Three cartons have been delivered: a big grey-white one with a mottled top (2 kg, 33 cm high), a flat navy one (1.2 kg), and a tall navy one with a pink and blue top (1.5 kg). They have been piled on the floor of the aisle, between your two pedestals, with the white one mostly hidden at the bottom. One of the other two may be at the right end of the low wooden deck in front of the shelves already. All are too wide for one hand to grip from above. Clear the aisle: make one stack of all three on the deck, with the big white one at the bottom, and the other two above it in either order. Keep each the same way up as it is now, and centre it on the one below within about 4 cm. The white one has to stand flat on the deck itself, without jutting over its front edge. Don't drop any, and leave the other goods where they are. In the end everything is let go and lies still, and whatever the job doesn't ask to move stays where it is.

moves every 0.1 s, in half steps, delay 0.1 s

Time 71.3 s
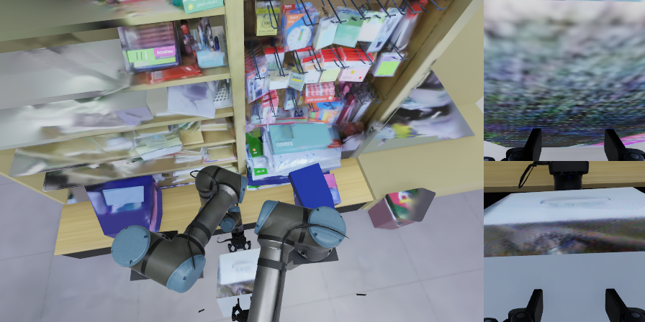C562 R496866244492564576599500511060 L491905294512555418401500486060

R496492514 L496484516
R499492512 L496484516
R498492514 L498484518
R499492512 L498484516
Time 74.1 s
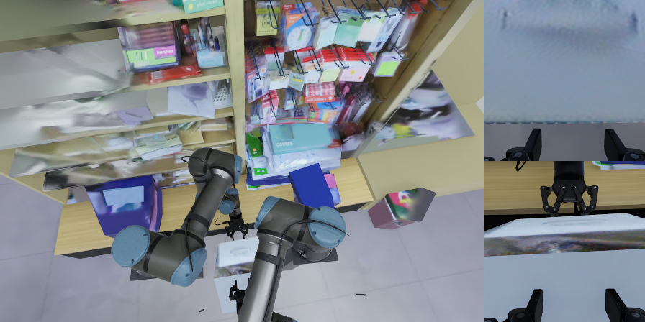C562 R493860266492564576599500511060 L487891318510561421401500487060

R498498514 L499504510
R498498514 L497504508
R498498516 L497506508
R499498510 L496504502
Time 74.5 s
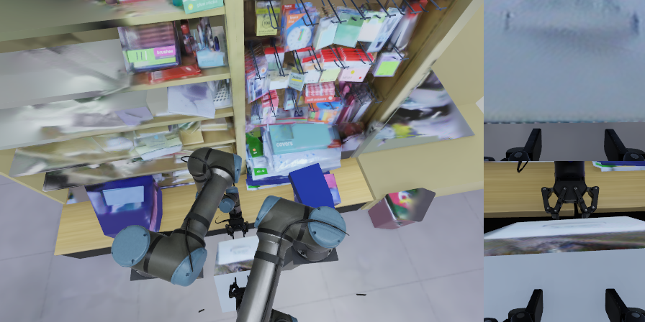C562 R492860268492564576599500511060 L487891320511561422401500487060

R499498508 L498504502
R499498510 L498504500
R499498512 L498506502
R499500510 L498504500
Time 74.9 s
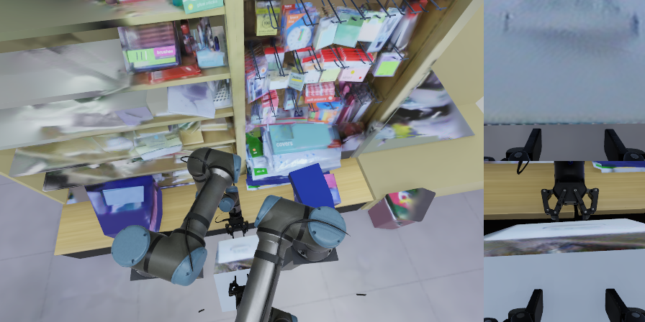C562 R492860270492564576599500511060 L487892321510561422401500487060

R499498508 L498504500
R499498508 L498504500
R499498508 L498504500
R500498504 L498504498
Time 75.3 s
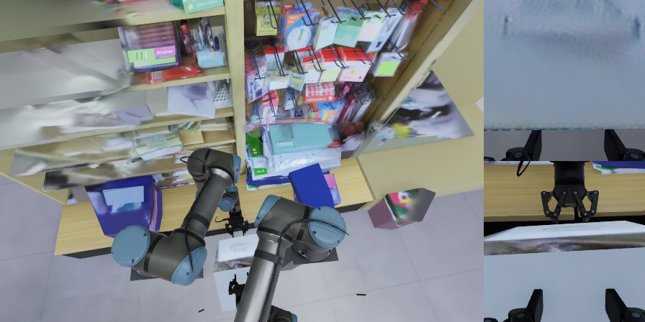C562 R492859272492564576599500511060 L487892322511561422401500487060

R500496502 L498504498
R500494502 L498504498
R498494500 L498504498
R498494498 L498504498
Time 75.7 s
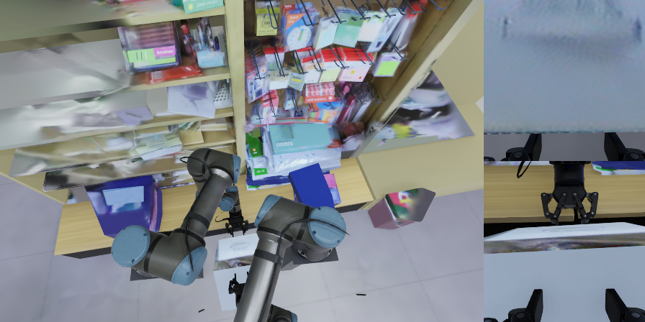C562 R492859273492564576599499511060 L487893323510561422401500487060

R499496494 L498502498
R499496492 L498502496
R501494492 L498502496
R501494492 L498502496
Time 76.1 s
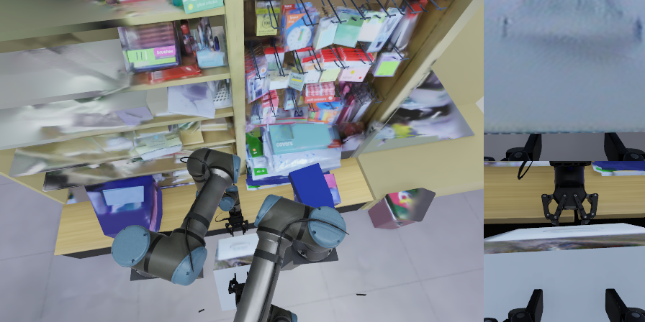C562 R492858273492564576599499512060 L487893323510561422401500487060

R501494492 L498500496
R499496492
R499496494
R501496494
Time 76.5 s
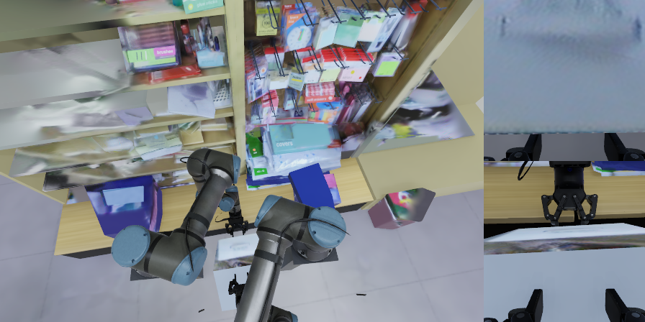C562 R492858272492564576599499512060 L487893322510561421401500487060

R501498494
R501498494
R498498496
R498498496
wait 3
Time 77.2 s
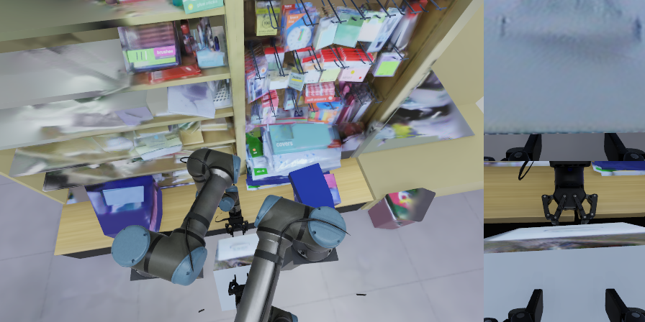C562 R492857271492564576599500511060 L487893322510561421401500487060

hold
R500506496
R500520486
R497542470
R497564455502500500500
R498580441
R499594432504500500500
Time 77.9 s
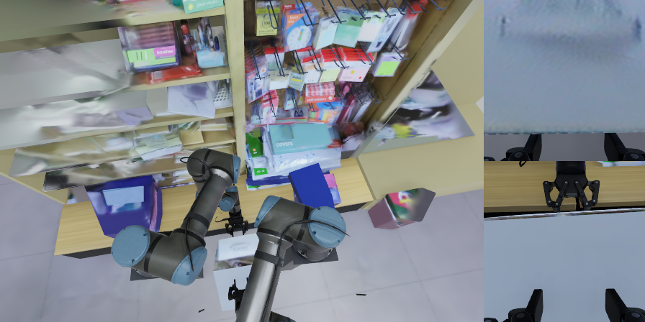C562 R491865264492564576599500511060 L487893322510561421401500487060

R502600426506500501500
R505606420506498501500
R509606418
R511604419504498500500
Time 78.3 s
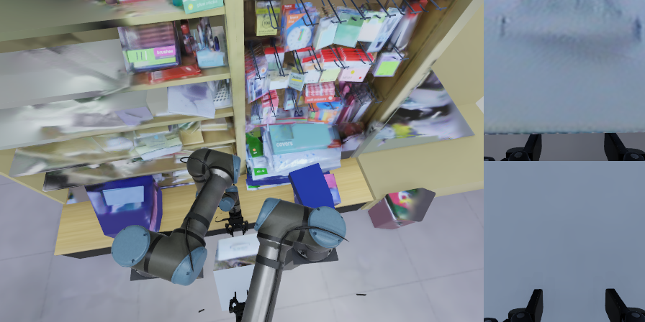C562 R491883250491562578599500512060 L487893322510561421401500487060

R513596423506500501500
R516586429506500501500
R519578438506500501500
R520568446
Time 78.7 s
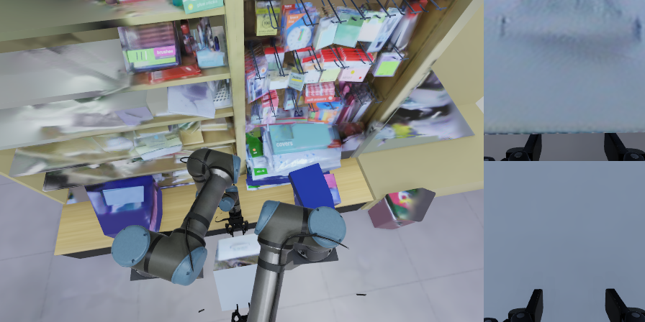C562 R493900235491560580599500512060 L487893322510561421401500487060

R521556454504498500500
R520544464504498500500
R517534472
R512526481
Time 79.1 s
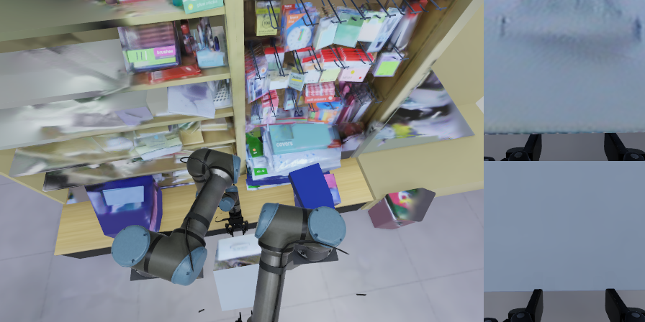C562 R497910226490558581599500513060 L487893322510561421401500487060

R509516491
R504508500
R502502504
R502502504
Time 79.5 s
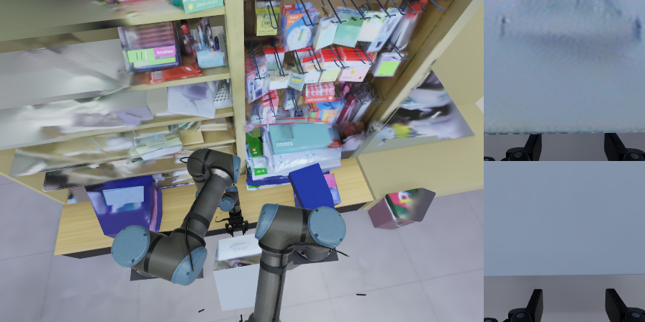C562 R498912224490557581599500513060 L487893322510561421401500487060

R502502504
hold
hold
R499506506502500500527
R499508510502500500527
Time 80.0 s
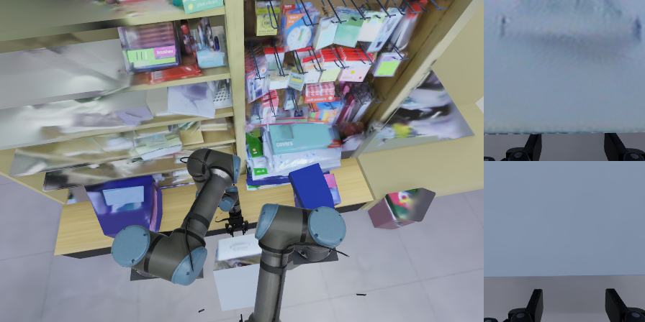C562 R498913224490557581599500513060 L487893322510561421401500487060

R498514516502500500527
R498518522502500500514
R495522524
R495522524
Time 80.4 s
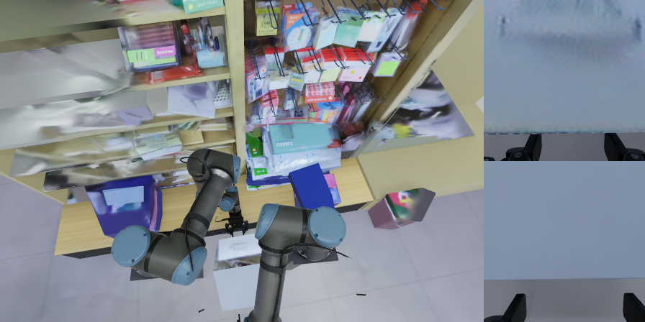C562 R498915227490556582599500513087 L487893322510561421401500487060

R495520526
R497522526
R496516518
R496518518
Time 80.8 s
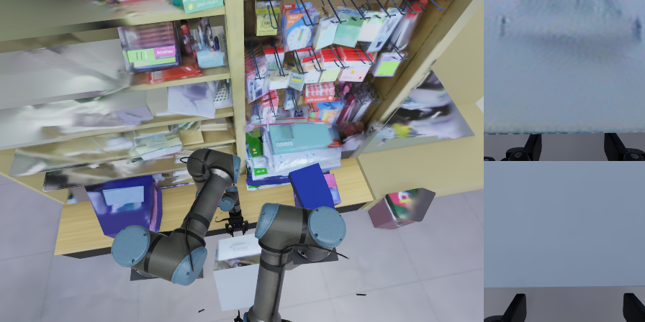C562 R498919231490556582599500513087 L487893322510561421401500487060

R496518520
R498518522
R498510514 L498498500502500500500
R497504512 L498496500
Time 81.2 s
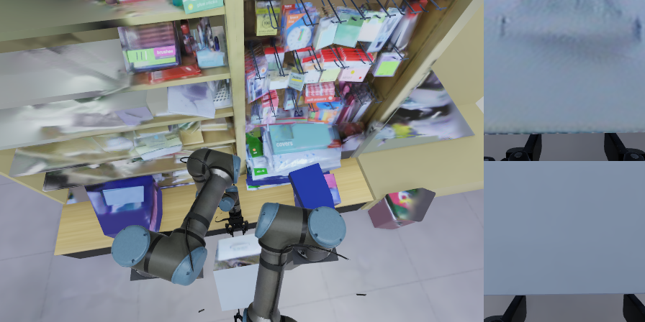C562 R497922234490556582599500513087 L487893322510561422401500487060

R497498510 L496494500502498500500
R497494508 L496494500
R498490502502500500500 L496492498
R498490504 L497490494498498500500
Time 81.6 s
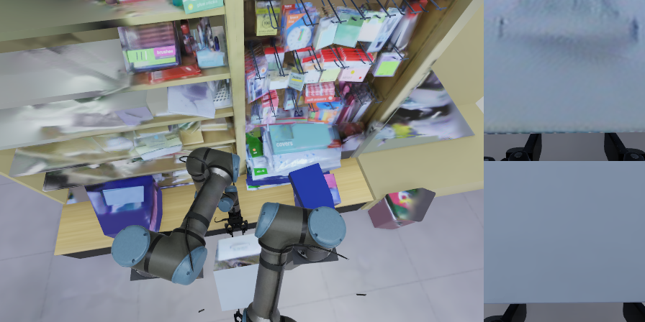C562 R497922236489556582599500513087 L486892323511562423401500486060

R498488504 L497486494
R499486506504500500500 L499482494
R500484504 L499480492500500500500
R500484504 L501480492
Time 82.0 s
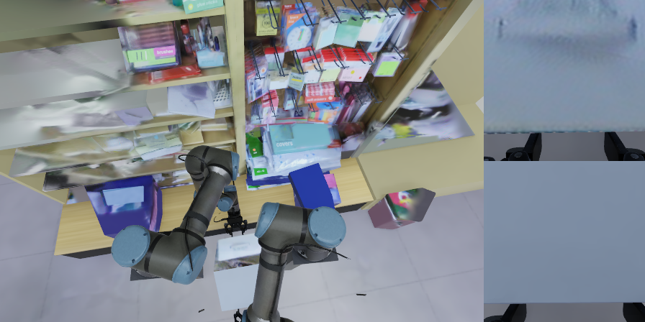C562 R497920236489555583599500513087 L486890322512562422401500485060

R500484504 L501480492
R500484504504500500500 L501480490500500502500
R500484504 L499480492
R500486504 L499480492
